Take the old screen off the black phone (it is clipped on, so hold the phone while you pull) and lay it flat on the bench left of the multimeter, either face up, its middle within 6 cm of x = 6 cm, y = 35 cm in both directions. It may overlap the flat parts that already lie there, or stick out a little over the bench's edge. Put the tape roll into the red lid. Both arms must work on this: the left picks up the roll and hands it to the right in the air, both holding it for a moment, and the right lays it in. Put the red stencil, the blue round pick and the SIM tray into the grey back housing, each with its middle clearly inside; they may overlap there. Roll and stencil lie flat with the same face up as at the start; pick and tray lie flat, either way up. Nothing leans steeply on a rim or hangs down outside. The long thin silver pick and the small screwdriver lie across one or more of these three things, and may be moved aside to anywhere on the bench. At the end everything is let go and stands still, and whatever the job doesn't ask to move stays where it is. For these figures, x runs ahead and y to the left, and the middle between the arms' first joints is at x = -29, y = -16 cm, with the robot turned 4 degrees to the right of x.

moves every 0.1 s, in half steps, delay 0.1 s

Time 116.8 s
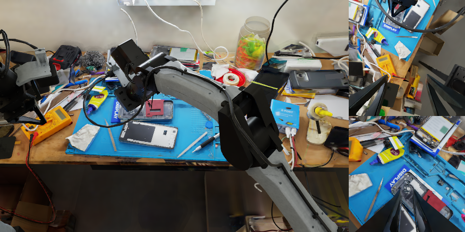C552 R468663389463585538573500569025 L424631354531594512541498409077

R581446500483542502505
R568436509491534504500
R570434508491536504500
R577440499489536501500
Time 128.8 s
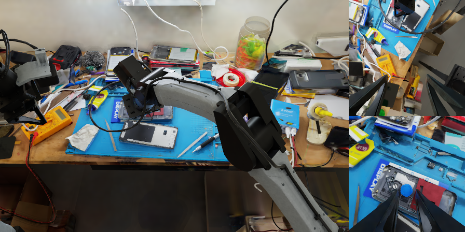C552 R474671391478584550591499541035 L424631354531594512541498409077

hold
hold
R495478505
R491460510
R488426513
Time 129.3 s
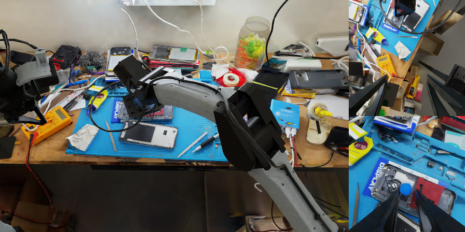C552 R475670390480585548591498541035 L424631354531594512541498409077

R491400512505500505500
R516404494503490505500
R540420480499482502500
R562432460494476498500
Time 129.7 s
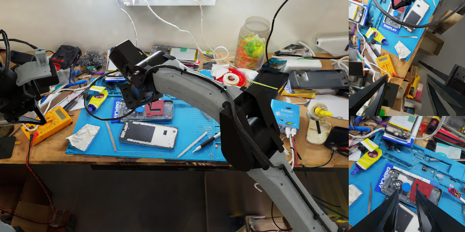C552 R476661389480586547590497543035 L424631354531594512541498409077

R566416459495472503500
R560412470498474508500
R558420468498474508500
R558432459495472505500
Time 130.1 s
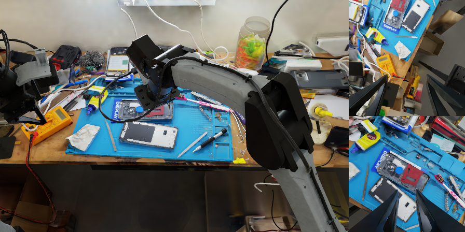C552 R488654382478589540584497554035 L424631354531594512541498409077

R557440457495472503500
R546444465495476503500
R541450469497480505500
R536458472498484506500
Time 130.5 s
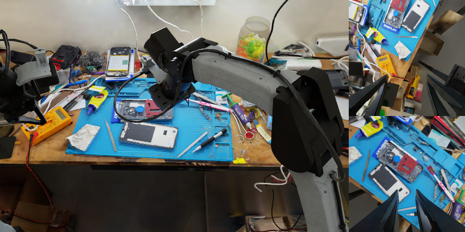C552 R496649377476591534578497563035 L424631354531594512541498409077

R536462472498486506500
R529462477498488506500
R524462479500490506500
R523464483500492506500
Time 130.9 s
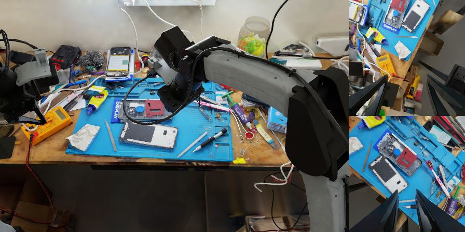C552 R500648374475592531574497567035 L424631354531594512541498409077

R523466483500494506500
R522466485500494506500
R521466483498494506500
R519466484498494506500
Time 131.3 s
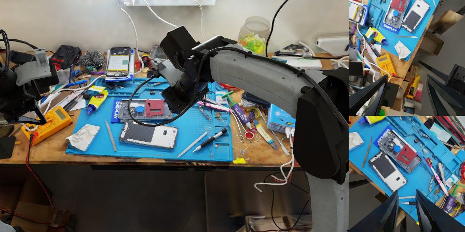C552 R503647372475592530572497569035 L424631354531594512541498409077

R513468489500496508500
R510470492502498509500
R508472494502498509500
R505470495502498509500
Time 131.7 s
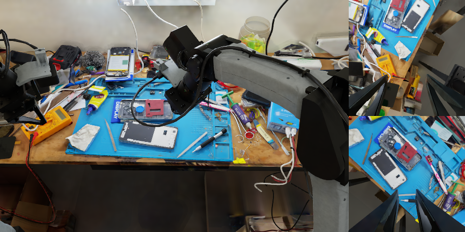C552 R504647371475593529572498570035 L424631354531594512541498409077

R505468497502498509500
R505468497502500509500
R503472497502500507500
R501484496
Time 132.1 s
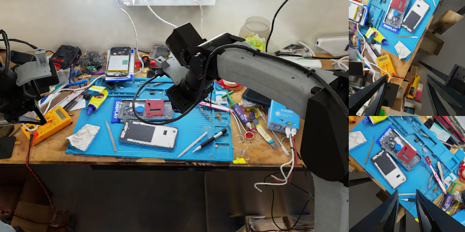C552 R504644371472591530572499570035 L424631354531594512541498409077

R501498496
R501506496
R502506499
hold
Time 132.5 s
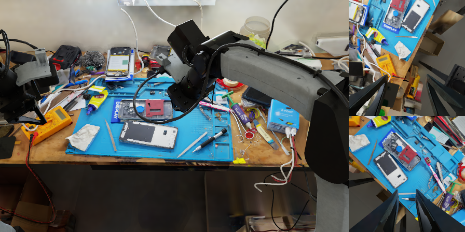C552 R504643370471591529571500570035 L424631354531594512541498409077

hold
hold
hold
hold
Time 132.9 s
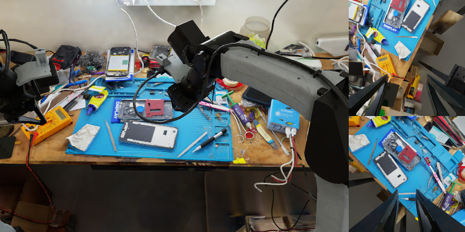C552 R504643370471591529571500570035 L424631354531594512541498409077

hold
hold
hold
hold
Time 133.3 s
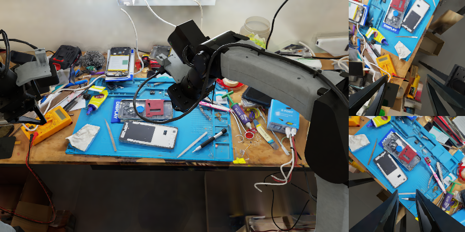C552 R504643370471591529571500570035 L424631354531594512541498409077

hold
hold
hold
hold
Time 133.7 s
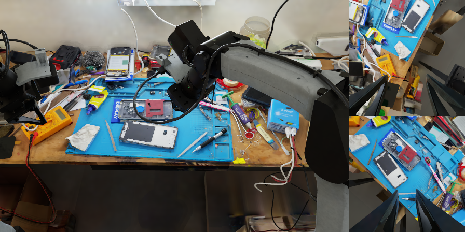C552 R504643370471591529571500570035 L424631354531594512541498409077

done
